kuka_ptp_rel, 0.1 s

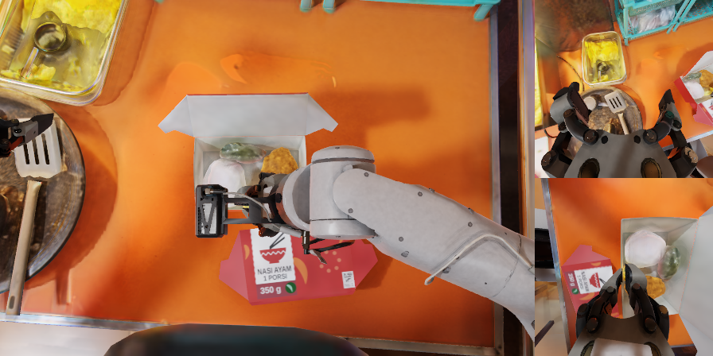R joints -17 -57 11 -106 -28 -24 63, 367 21 118, 7 48 -87, 99 8 13, 3. L joints 80 -52 -111 -125 36 -6 -75, 457 337 279, 78 -23 -58, -29 -96 -1, 121. Camera 193 -18 1021, 24 2 -97, 7 -100 0

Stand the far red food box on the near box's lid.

R: PTP_REL {A1 -0.63, A2 2.75, A3 -0.06, A4 -3.09, A5 -0.47, A6 -0.23, A7 -0.53}
R: GRIP(0.7)
